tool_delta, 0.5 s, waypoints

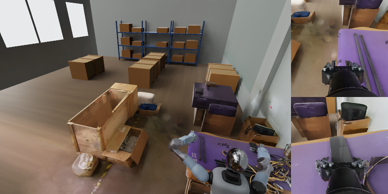R 1477 1555 1374, 37 67 64, 87 0 -50, 103. L 603 1451 1428, 18 82 54, 95 -1 -30, 42. Camera 1565, 0 47 88, 100 0 0

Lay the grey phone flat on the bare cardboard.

R500500500500500500443 L500500500500500500501
